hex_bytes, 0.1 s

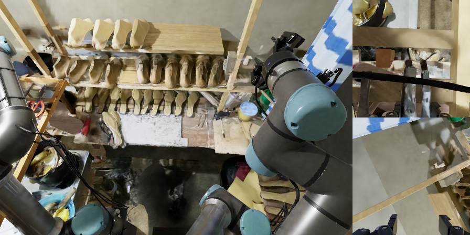R 238 358 453, 12 35 93, -48 84 -26, 59. L -825 729 639, 0 100 4, -100 -1 6, 43. Camera 1047, -1 83 56, 100 1 0

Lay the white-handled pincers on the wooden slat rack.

8008008008008008005248007FE809800800800F7A
